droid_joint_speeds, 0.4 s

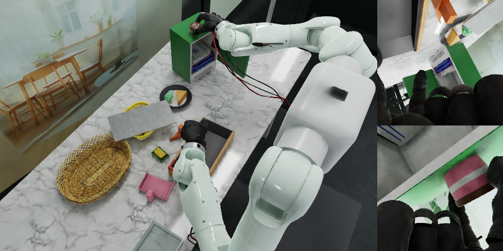R joints -51 -30 36 -101 40 52 -52, 585 -364 267, 84 31 -45, -37 93 -5, 48, tips -8 -112 203, -4 -172 194, -9 -130 105, 7 -131 92, 23 -123 99. L joints 92 -50 -55 -111 90 -22 9, 340 5 123, 14 -41 -90, 60 -69 41, 58, tips -43 109 208, -43 184 193, -21 130 100, -12 126 86, 11 123 92. Camera 24 545 1079, 32 -48 -82, -83 -55 0

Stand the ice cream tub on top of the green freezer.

[0.00, 0.00, 0.00, 0.00, 0.00, 0.00, 0.00, 0.09, -0.051, 0.046, 0.002, -0.037, -0.054, 0.004, 0.000, 0.000, 0.000, 0.000, 0.000, 0.000, 0.000, 0.000, 0.000, 0.00, 0.00, 0.00, 0.00, 0.00, 0.00, 0.00, 0.37, 0.000, 0.000, 0.000, 0.000, 0.000, 0.000, 0.000, 0.000, 0.000, 0.000, 0.000, 0.000, 0.000, 0.000, 0.000]
